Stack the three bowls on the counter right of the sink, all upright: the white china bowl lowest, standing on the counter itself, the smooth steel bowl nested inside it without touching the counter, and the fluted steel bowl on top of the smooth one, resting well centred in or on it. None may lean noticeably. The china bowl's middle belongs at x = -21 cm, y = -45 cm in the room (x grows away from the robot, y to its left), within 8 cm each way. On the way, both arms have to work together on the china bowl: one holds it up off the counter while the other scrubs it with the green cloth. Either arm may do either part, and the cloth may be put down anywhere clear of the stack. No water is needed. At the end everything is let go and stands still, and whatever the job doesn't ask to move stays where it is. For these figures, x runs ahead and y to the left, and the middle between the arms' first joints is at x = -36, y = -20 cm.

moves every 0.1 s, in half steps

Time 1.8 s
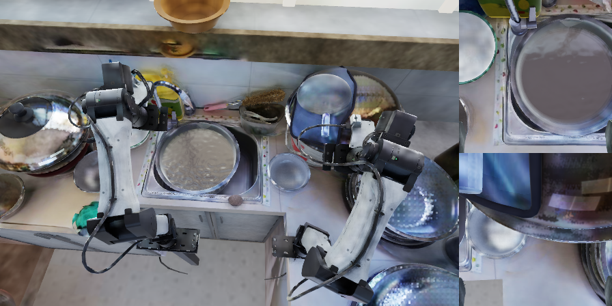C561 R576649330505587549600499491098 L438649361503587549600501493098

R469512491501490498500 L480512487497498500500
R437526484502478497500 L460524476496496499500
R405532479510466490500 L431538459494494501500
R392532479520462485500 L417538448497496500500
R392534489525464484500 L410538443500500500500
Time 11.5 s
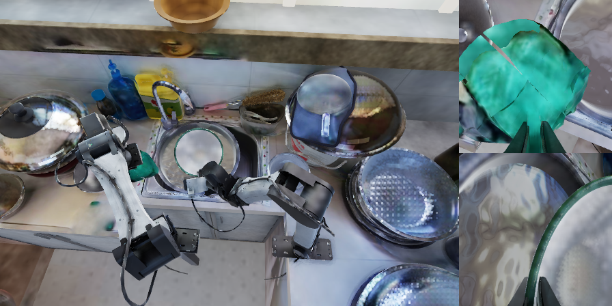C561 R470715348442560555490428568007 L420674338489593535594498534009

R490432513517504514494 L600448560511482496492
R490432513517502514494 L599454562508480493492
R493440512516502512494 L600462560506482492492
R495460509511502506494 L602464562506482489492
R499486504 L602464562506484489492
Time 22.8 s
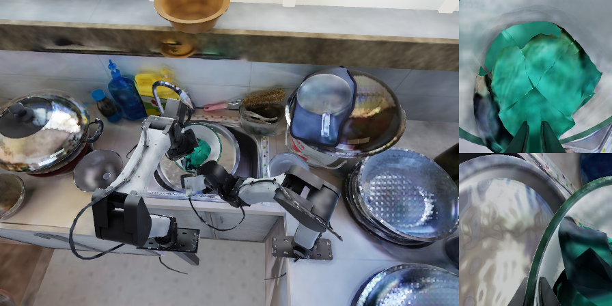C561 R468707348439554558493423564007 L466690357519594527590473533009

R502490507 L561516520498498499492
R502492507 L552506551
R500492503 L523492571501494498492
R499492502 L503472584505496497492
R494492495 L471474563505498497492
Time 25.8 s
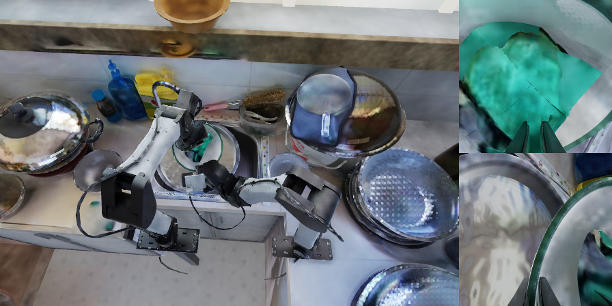C561 R468706349440552560495422563007 L470690366520594526589471535009

R495500496 L436496501
R495500496 L440506479502504504492
R495502496 L476490476506504505492
R495502496 L512470484510502503492
R497500498 L522436504517500511492
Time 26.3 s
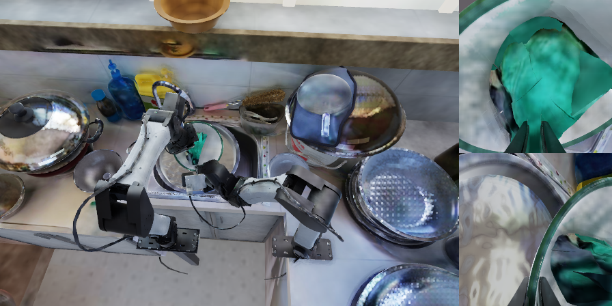C561 R468706349440552560495422563007 L465688361520594527590471533009

L515412520520494516492
L500386536526490523492
L493378538527488524492
L487396520517488526492
L483416509508488529492
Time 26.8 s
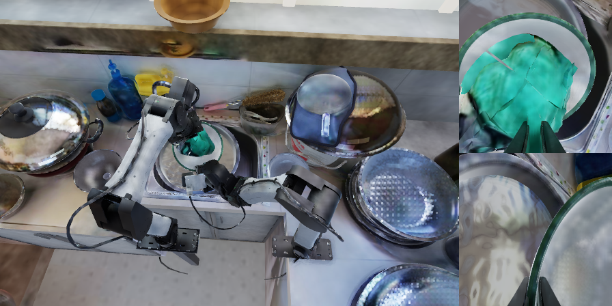C561 R468706349440552560495422563007 L467668361507593535592480533009

L484450510504490524492
L488472521507492513492
L491488521507494508492
L495492516503496505492
L498492516503496505492
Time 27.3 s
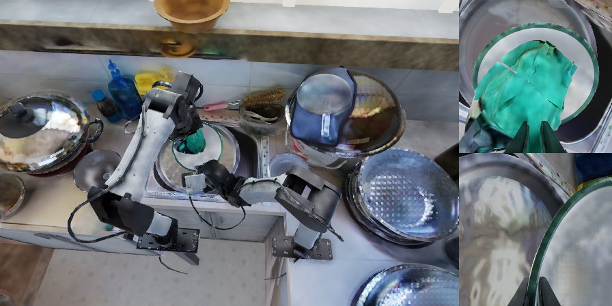C561 R468706349440552560495422563007 L465664362500593537592486536009

L498492516
L499494512
L499494507
L500496503
hold
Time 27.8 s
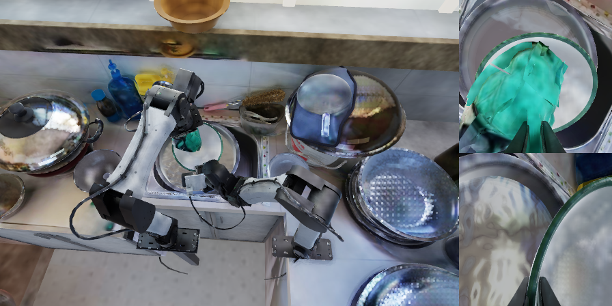C561 R468706349440552560495422563007 L465663363498592538592487537009

hold
hold
hold
hold
hold
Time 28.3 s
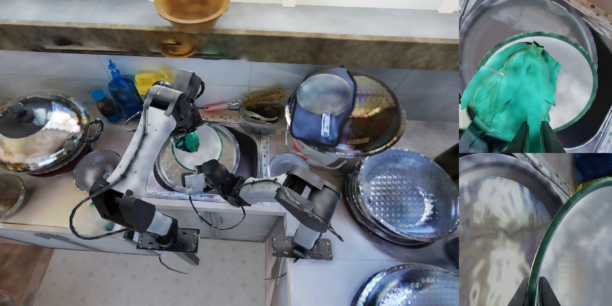C561 R468706349439552560495422563007 L465663363498592538592487537009

hold
hold
hold
hold
hold
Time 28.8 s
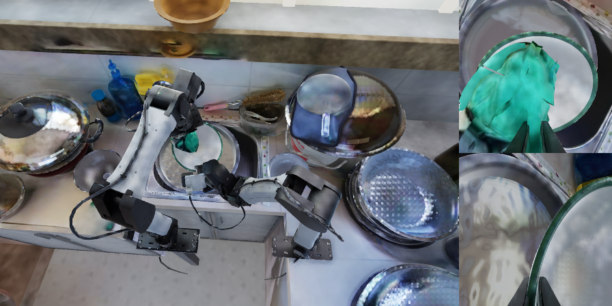C561 R468706349439552560495422563007 L465663363498592538592487536009

hold
hold
hold
hold
hold
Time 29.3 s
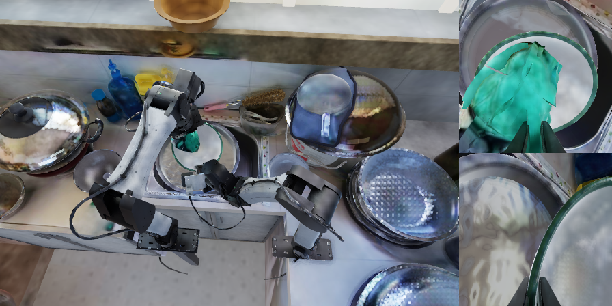C561 R468706349439552560495422563007 L465663363498592538592487536009

hold
hold
hold
hold
hold
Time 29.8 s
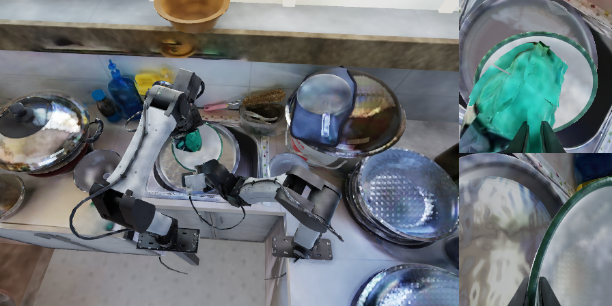C561 R468706349439552560495422563007 L465663363498592538592487536009

hold
hold
hold
hold
hold
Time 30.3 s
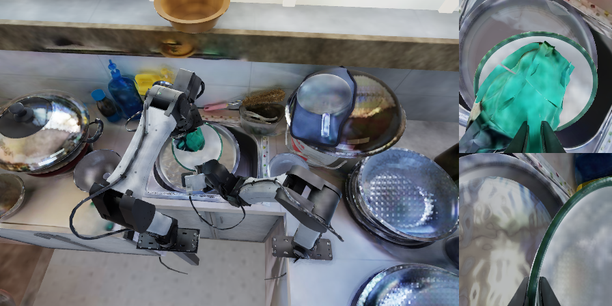C561 R468706349439552560495422563007 L465663363498592538592487536009

hold
hold
hold
hold
hold
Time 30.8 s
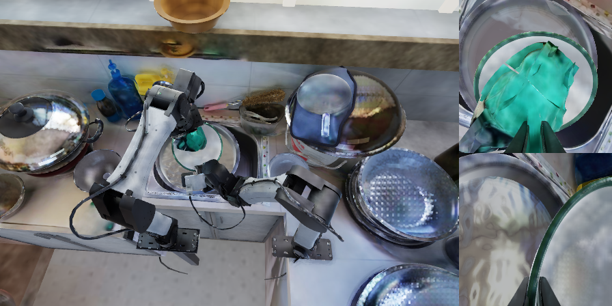C561 R468706349439552560495422563007 L465663363498592538592487536009

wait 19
R524472488494516511494 L465510509498498503492
R547442479488530521494 L431520517495496509492
R577418463480550532494 L394530529495494516492
R598414455473562537494 L379540535494496521492
R617444451463570534494 L376552542490500523492
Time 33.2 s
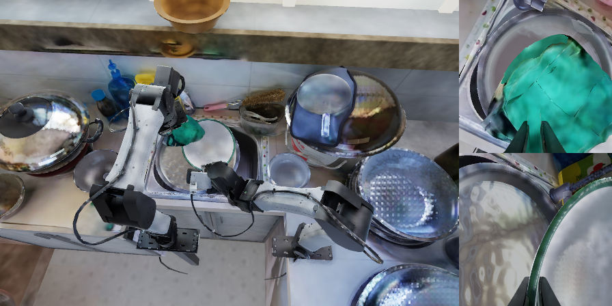C561 R478691342445552566516430569007 L449665368491592537590492543009

R627470454458576531494 L375556547487502526492
R633490459459582529494 L377566551482506526492
R635496463462586526494 L379572550476508527492
R633498472469592524494 L381578554471510528492
R630492480476596524494 L385574560471510528492
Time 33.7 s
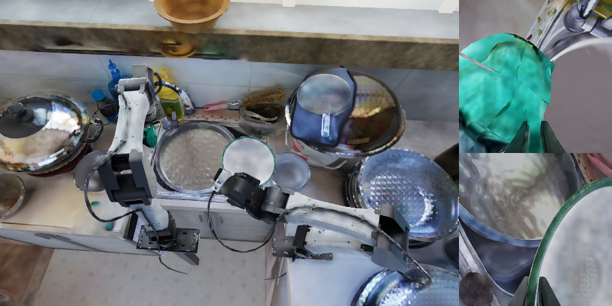C561 R505690330473570567553453571007 L426680380479595523589509544009

R624488490486598525494 L385568565472510529492
R628492496492600519494 L384566561469510529492
R631502498497600510494 L391568539470510525492
R634508501501600506494 L399572512468508521492
R633510505507598501494 L419568487475506516492
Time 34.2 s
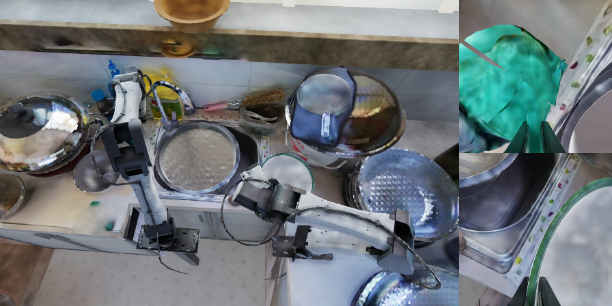C561 R527690324504578562583463541007 L409695389469595506589527537009

R636510507509598495494 L435564480483506509492
R638508506510596490494 L446566478489504507492
R638510502510594485494 L452578470488504503492
R642514494506590479494 L457578474489502504492
R648522486500586474494 L460578474490502503492
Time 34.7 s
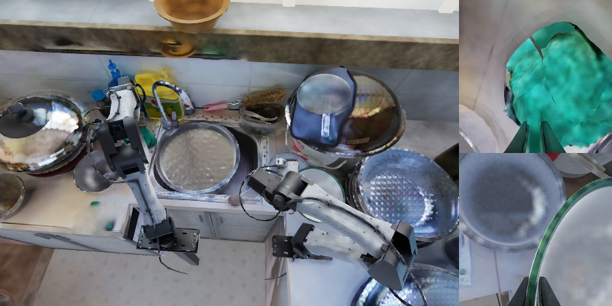C561 R551691324537580548593467484007 L399706388466594504589531535009

R636554472490566467494 L467574477490502503492
R625588453480548461494 L468572475492502501492
R589610455478526463494 L474550485495502503492
R562612462482512468494 L479532491498502503492
R543592478488504473494 L485520493498502503527
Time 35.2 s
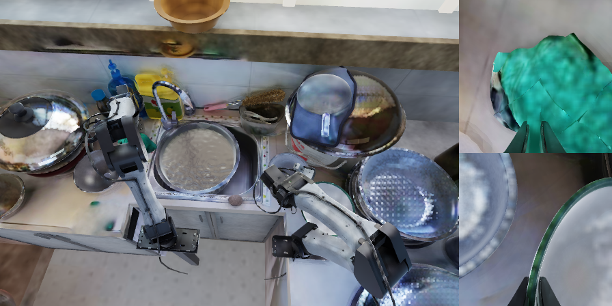C561 R565706323553579531582462457007 L395715388465593506589531535009

R538574481493502477494 L489518489496500502527
R535546484494502478494 L490516484494500501518
R535530484494502478494 L490514484494500501500
R536524477493504479494 L500484484498500503506
R537524473490504480494 L508454486502500504506
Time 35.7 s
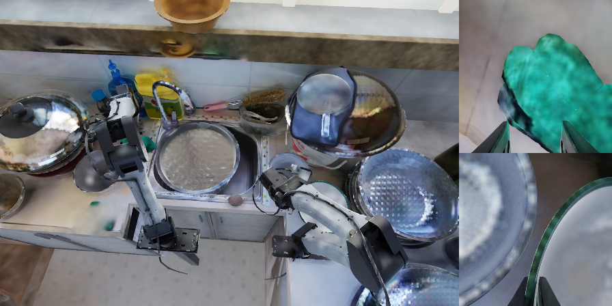C561 R564712326552578535582465455007 L395715388465594505589531534038

R537526468488504480494 L522426479505500504508
R539526467488504480494 L528398481508498506505
R537526466488504480522 L523416480506498505500
R537526466488506480522 L513448480500498503500
R532522469487504485515 L500476484
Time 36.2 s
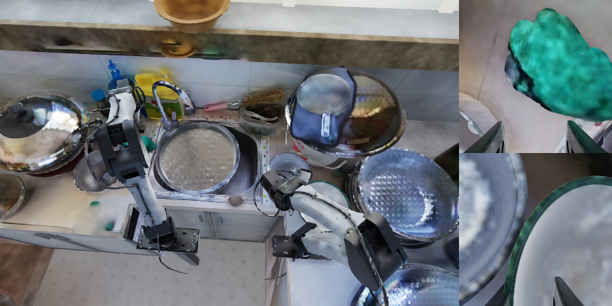C561 R566713325556576535581461456027 L400705384466594504589531533043

R521516476490504490500 L496482492
R511512483492504497500 L493480499503498505500
R505508487494504498500 L493480499503498505500
R502506491 L493480499503498505500
R501504493 L493480499503498505500
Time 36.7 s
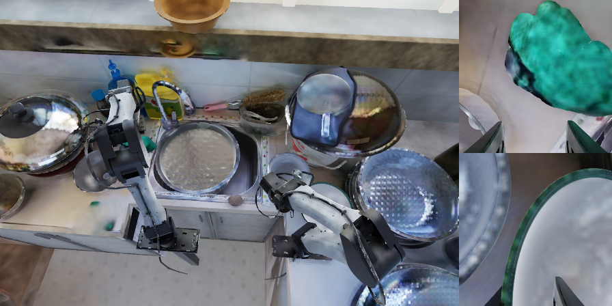C561 R569715323560574531578456455028 L400705383466594502589531532043

R498502496 L493482499503498505500
R497502498 L496484499505498504500
L497486500
L497492500
hold
